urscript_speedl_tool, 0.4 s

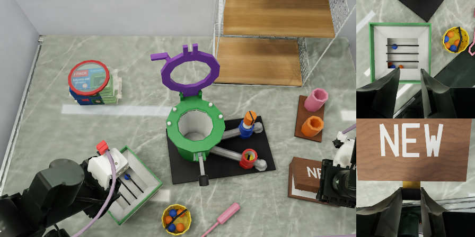R 354 782 148, 5 96 26, 98 0 -20, 26. L -167 665 146, 51 71 49, 70 0 -72, 31. Camera 869, -3 90 43, 100 3 0

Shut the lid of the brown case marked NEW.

speedl(in_tool([-0.035, -0.002, 0.044, -0.01, -0.02, 0.01]), a=5) # right
rq_move(183) # right
speedl(in_tool([0.000, 0.000, 0.000, 0.00, 0.00, 0.00]), a=5) # left
rq_move(164) # left
